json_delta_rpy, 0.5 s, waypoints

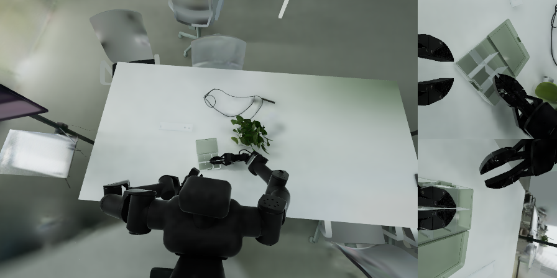R 316 -13 73, -9 89 -45, 98 16 11, 2. L 217 71 88, 50 -29 -82, -50 -87 0, 30. Camera 67 -8 1360, 31 2 -95, 7 -100 0

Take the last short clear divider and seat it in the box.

{"right": {"position": {"x": -2.0, "y": 0.6, "z": 39.8}, "rotation": {"roll": 0.0, "pitch": 0.0, "yaw": 0.1}, "grip": 0.00}, "left": {"position": {"x": 0.1, "y": 0.1, "z": 0.1}, "rotation": {"roll": 0.0, "pitch": 0.1, "yaw": -0.1}}}
